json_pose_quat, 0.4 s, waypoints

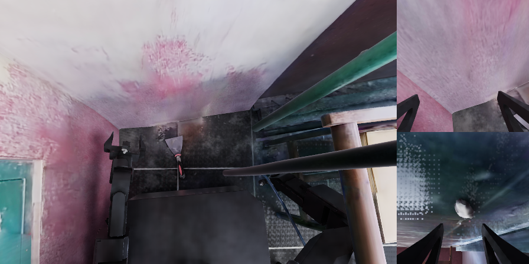R 234 -486 42, 16 -51 -85, 96 29 0, 50. L 440 220 302, 93 -3 -37, -15 -94 -30, 99. Camera 306 -11 1138, 15 -6 -99, -8 -100 4
{"right": {"position": [0.234, -0.486, 0.042], "rotation": [0.222, 0.571, 0.773, -0.163], "gripper": 0.050}, "left": {"position": [0.440, 0.220, 0.302], "rotation": [0.082, -0.813, 0.148, -0.557], "gripper": 0.099}}

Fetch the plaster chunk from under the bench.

{"right": {"position": [0.232, -0.477, 0.027], "rotation": [0.217, 0.570, 0.777, -0.157]}}
